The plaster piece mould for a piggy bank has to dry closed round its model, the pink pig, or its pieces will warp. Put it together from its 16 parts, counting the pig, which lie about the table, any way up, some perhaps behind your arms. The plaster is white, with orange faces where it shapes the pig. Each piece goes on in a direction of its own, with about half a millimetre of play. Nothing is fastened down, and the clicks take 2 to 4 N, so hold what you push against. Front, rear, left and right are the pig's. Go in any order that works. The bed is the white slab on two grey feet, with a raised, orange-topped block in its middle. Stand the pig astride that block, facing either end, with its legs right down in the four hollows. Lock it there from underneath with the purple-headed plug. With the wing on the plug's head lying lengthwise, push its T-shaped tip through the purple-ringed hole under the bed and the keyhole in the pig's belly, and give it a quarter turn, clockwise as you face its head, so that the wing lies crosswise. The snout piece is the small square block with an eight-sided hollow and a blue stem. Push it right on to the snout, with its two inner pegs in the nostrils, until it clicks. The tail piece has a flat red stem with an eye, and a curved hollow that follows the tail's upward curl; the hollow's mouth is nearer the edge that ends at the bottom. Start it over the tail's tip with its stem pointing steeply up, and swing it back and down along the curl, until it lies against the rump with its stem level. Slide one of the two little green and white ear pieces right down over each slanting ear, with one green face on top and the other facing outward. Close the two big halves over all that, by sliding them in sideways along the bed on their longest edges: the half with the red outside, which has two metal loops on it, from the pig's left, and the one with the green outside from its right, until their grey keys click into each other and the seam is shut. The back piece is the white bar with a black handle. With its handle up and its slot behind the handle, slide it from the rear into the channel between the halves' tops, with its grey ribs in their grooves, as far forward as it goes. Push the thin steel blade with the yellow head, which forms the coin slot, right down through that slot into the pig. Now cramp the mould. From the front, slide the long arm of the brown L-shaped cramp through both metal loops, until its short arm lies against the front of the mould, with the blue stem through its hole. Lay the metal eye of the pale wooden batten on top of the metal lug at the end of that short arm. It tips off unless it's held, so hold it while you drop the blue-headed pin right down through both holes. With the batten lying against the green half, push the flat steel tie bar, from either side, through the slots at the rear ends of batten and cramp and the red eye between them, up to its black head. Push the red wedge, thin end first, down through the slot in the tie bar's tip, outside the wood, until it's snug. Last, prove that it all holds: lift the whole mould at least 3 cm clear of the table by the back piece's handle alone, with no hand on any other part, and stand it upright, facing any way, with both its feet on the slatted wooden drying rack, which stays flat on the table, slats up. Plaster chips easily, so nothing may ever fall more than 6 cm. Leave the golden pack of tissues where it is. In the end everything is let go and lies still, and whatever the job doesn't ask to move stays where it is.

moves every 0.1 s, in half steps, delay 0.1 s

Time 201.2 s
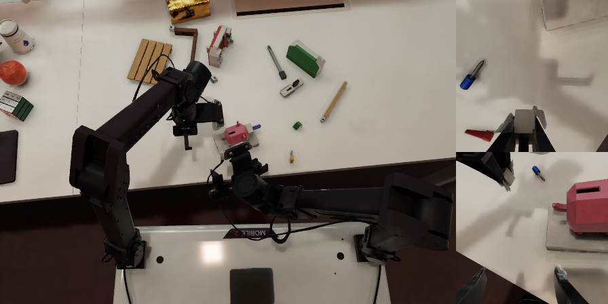C571 R496716312444557560582528550060 L473716339493600505514506401018

R523494493534496502500 L562474480504478474490
R520494494531496500500 L554472485503482476490
R520490498528498501500 L554474485503484476490
R523490500528498501500 L548474483502484478490
R526494500526498500500 L547474485501486479490
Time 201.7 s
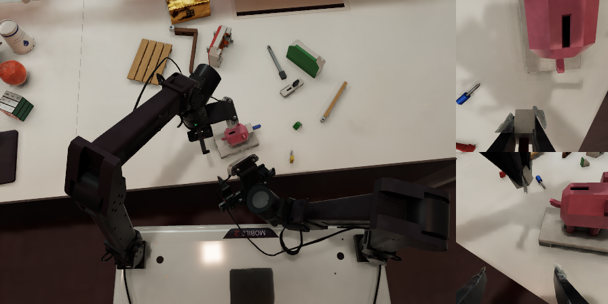C571 R502718309441545567579515560060 L484712335508599507528504404018

R518490502522500502500 L538478488501490484490
R515490510520502503500 L530490493501492487490
R518496513518502502500 L528496496500494488490
R518498516516504501500 L528500496499496490490
R514496516513504501500 L525500497501496491490
